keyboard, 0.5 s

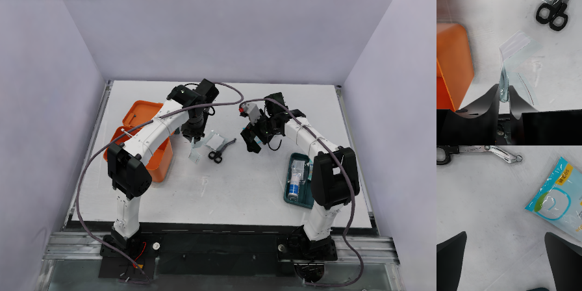R 144 877 548, -50 81 31, 56 3 83, 85. L -87 795 504, -3 95 30, 97 10 -23, 9. Camera 978, 0 86 51, 100 0 0

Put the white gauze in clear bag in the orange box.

R> a52 f10 w20 k1 l1 L> a59 r12 s5 i1 q1 l1 x9
